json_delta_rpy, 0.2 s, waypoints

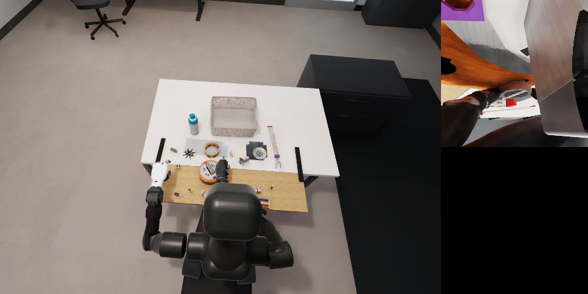R 509 17 60, 50 -46 -73, 75 65 10, 32, tips -17 92 168, -16 147 178, -33 104 137, -39 104 115, -53 104 115. L 416 343 174, 51 -41 -76, 83 -1 56, 48, tips 42 101 150, 42 172 146, 50 116 106, 63 116 91, 86 113 82. Camera -88 29 1286, 52 3 -86, 8 -100 2

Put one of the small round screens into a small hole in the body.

{"right": {"position": {"x": -1.0, "y": 1.0, "z": -1.0}, "rotation": {"roll": 0.0, "pitch": 0.0, "yaw": 0.3}, "grip": 0.70, "thumb": {"thumb_x": 0.0, "thumb_y": -0.4, "thumb_z": 0.1}, "index": {"index_x": 0.0, "index_y": 0.4, "index_z": 0.0}}, "left": {"position": {"x": -0.1, "y": 0.1, "z": 0.2}, "rotation": {"roll": 0.1, "pitch": 0.0, "yaw": 0.1}, "grip": 0.88, "thumb": {"thumb_x": 0.0, "thumb_y": 0.8, "thumb_z": -0.2}}}
